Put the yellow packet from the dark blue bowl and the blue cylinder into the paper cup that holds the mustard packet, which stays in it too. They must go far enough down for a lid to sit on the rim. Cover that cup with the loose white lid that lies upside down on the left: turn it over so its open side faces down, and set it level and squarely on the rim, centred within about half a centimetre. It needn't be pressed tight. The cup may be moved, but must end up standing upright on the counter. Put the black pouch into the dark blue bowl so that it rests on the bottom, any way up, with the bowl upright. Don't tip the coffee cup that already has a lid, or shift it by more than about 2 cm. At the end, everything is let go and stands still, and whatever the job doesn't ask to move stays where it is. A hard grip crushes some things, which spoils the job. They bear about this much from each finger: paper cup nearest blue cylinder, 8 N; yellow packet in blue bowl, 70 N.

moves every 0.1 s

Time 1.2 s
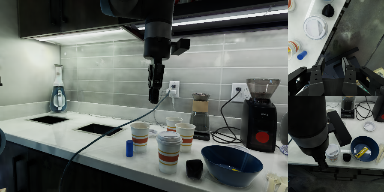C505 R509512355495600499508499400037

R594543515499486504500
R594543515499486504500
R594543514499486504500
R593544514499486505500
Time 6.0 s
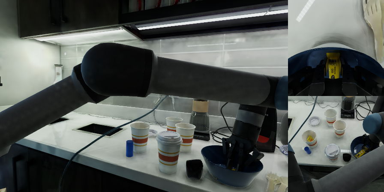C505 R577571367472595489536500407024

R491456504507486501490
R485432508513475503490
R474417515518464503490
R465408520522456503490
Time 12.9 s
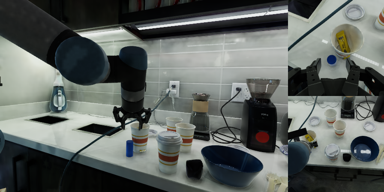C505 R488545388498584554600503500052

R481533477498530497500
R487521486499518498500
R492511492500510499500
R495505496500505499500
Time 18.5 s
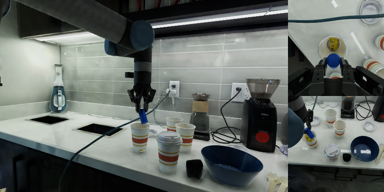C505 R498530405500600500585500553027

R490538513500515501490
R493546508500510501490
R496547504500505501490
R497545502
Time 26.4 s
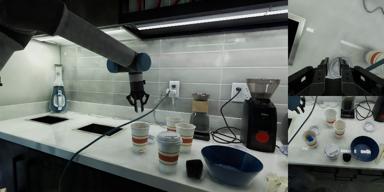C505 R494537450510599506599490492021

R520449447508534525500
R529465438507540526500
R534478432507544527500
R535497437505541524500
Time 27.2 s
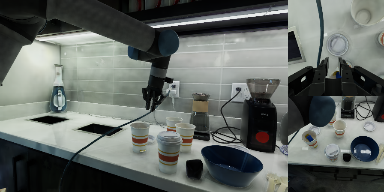C505 R508533425482597518576525440021

R519580483499512505500
R516582490499508503500
R513581495499505502500
R509568499499503502500
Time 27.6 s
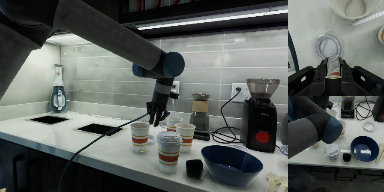C505 R512551423481596519570527434021

R506556502
R503539502
R501526501
R500517500
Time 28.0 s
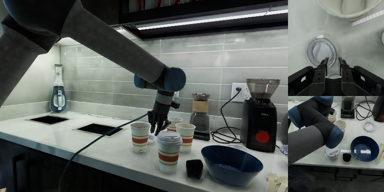C505 R514561423481596519569527433021

R499511500
R499508500
R499507500
R499506500
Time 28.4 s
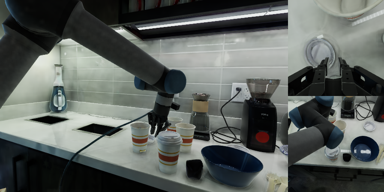C505 R514562423480596519569527433021

R499504500
R499502500
hold
hold
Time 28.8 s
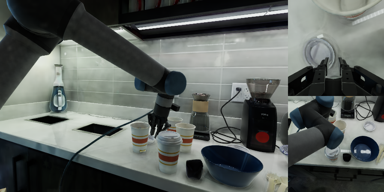C505 R514563423480596519569528433021

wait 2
R498506503
R497514505
R496520506
R495525507
R496523506
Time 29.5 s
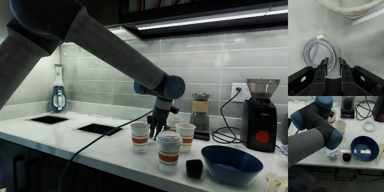C505 R513567424480596519569528433021

R496520505
R498514503
R499509502
R499505501
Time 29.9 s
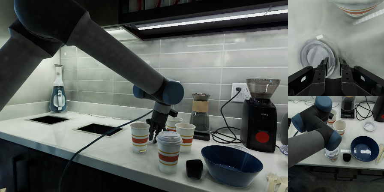C505 R512571425480596519569528433021

R500502501
hold
hold
R500499500500500500479
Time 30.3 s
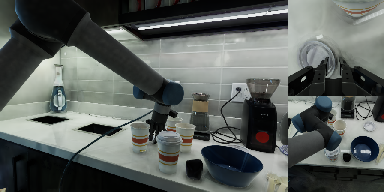C505 R512572425480596519569528433021

R500499500500500500479
R500499500500500500479
hold
R500499500500500500486
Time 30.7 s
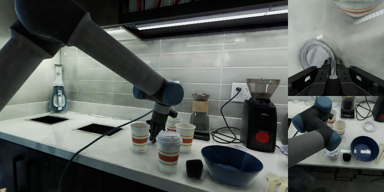C505 R512572425480596519569528433009

R500499500500500500491
R500499500500500500491
R501491500500501499491
R502484499
R508468497495502497491
R514453494491503494491
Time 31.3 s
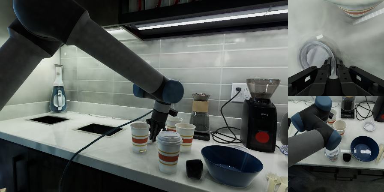C505 R512569425480596518568527432009

R520441492487504491491
R523432490484505489491
R525425489479505486491
R526420488476505483491
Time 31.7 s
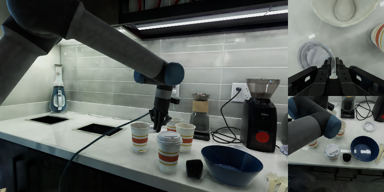C505 R517555423488599505567512427009

R524416488472505480491
R523413488469505478491
R509418490468504477491
R496424492468504476491
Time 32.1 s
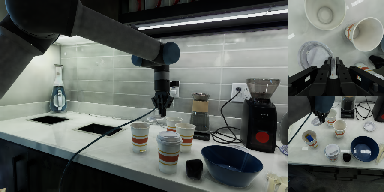C505 R522535420505598481564482425009

R471438496469503476491
R450449499470503477491
R430458502471502477491
R416464504471502477491
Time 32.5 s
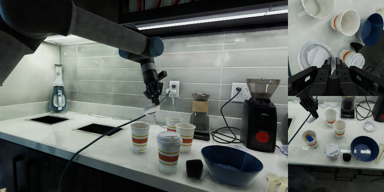C505 R512523419522587456556452432009

R407470505472502477491
R402474506472502477491
R402482507471501476491
R402489509471501476491
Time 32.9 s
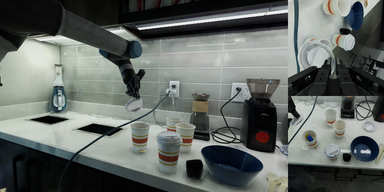C505 R489518421535569436543428446009

R405502512469500475491
R407514515468500475491
R412527518468499475491
R416537520467499474491
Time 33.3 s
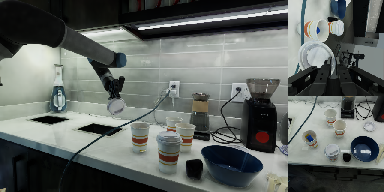C505 R466520423546542421526409467009

R426546518469498476491
R434551515471498477491
R448555507475498481491
R460557501479498484491
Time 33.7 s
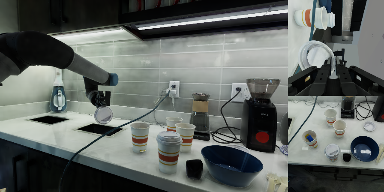C505 R450532426552512415508401491009

R472557494484499487491
R481557489487499490491
R488548489490499492491
R492539489492500494491
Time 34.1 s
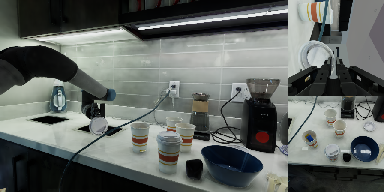C505 R444545425553497415499400502009

R495527492495500497491
R497517495497500498491
R499510497
R499506498
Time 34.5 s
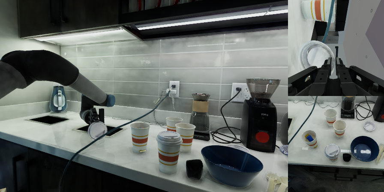C505 R443549423553493415496400505009

R500504499
R500503499
R500502500
hold
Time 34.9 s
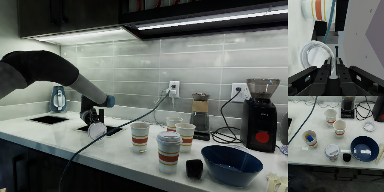C505 R443550423553493415496400506009

hold
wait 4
R499505501499500500491
R498510502
R499512502
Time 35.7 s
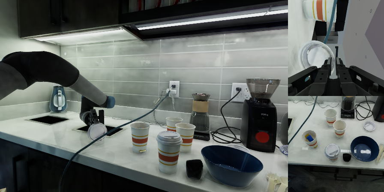C505 R443551423553492415496400506009

R499513501
R499510501
R500506501
R500503500500500499523
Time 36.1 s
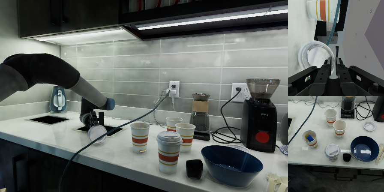C505 R443554423553492415496400507009

R500501500500500499523
R500501500500500499523
R500500500500500499523
R497503505504500502520
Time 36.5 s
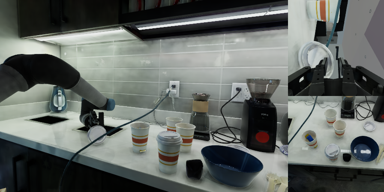C505 R443554423553492415495400507029

R495506509508500505506
R491514515517500511500
R488520520526500516500
R488527520533500521500
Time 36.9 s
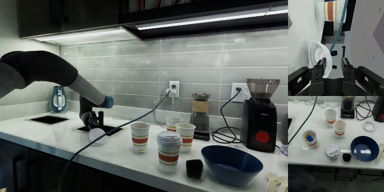C505 R441558426552505415503400495033

R489531519539500524500
R488528521536499522500
R487524523531499518500
R485515528523499514500
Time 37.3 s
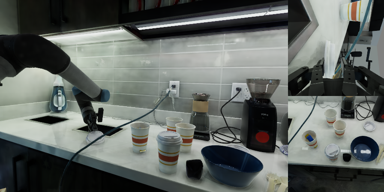C505 R438566431548539421520408467033

R482508531517499510500
R481499532515500508500
R481492532514500507500
R486480523521504507508
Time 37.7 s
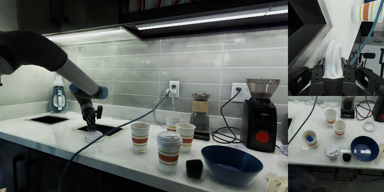C505 R434567438545552427527415455033

R491470515527507508508
R497472503537515506526
R502477493543523505526
R505485486548529504540
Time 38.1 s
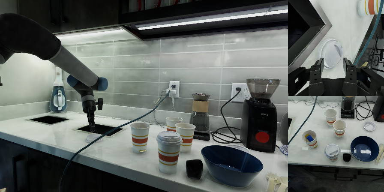C505 R432562440534572440525431432044

R507490483551534504536
R508495480550538504537
R509499479550541505527
R509502479546544507519
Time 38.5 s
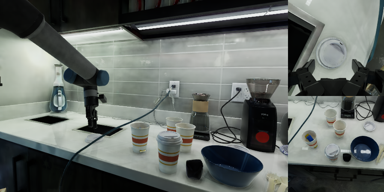C505 R434561436516593467501466406078

R509505479542545509509
R507505482534538508505
R506504485526531507500
R504502490517521505500
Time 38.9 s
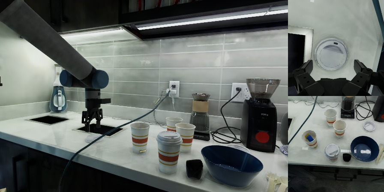C505 R436563432502600493471494405085

R502500494510512503500
R501499496506507502500
R501498498503503501500
R501498498
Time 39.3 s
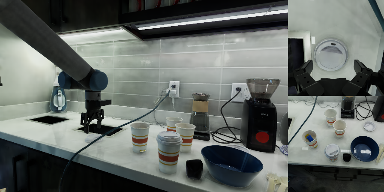C505 R436564431500600499463499407085

R501497498
R501498499
R500498499
hold
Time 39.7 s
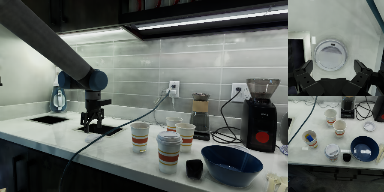C505 R436563431500600500463500407085

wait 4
R501509503
R502517505
R503524506
R502529506
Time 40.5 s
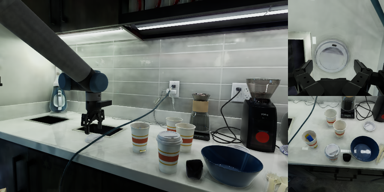C505 R437565431500600500463500407085

R501528504
R500526503
R500519501
R500514501
